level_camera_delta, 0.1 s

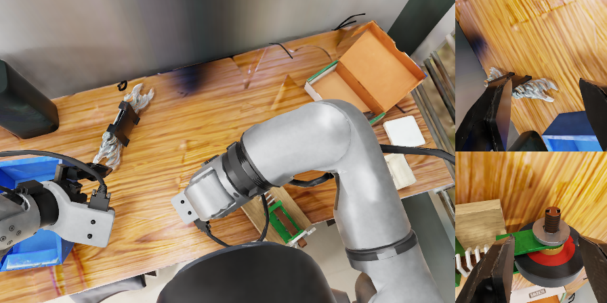R 3 630 163, 8 94 33, -55 -24 80, 52. L -191 553 124, 39 82 41, -29 53 -79, 55. Camera 698, 0 95 31, 100 0 0

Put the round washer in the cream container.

R497504504502499501501 L500500500500500500501
